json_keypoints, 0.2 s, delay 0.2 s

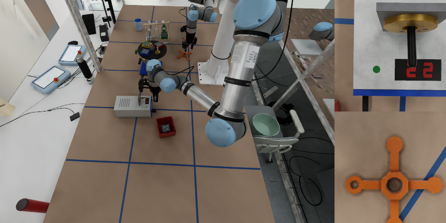R 213 -191 95, 0 0 -100, -84 -54 0, 67. L 461 409 125, 0 0 -100, 4 -100 0, 0. Camera 377 1107 1048, 1 -55 -83, -100 -3 1
{"right": {"points": [213.5, -191.1, 214.8, 249.9, -167.4, 94.8, 177.0, -214.6, 94.8]}, "left": {"points": [460.9, 409.1, 245.0, 461.4, 399.3, 125.0, 460.6, 419.4, 125.0]}}

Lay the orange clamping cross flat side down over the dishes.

{"right": {"points": [217.9, -197.1, 206.5, 252.2, -174.7, 86.4, 183.5, -219.7, 86.5]}, "left": {"points": [460.9, 408.8, 245.2, 461.4, 399.1, 125.2, 460.6, 419.1, 125.3]}}
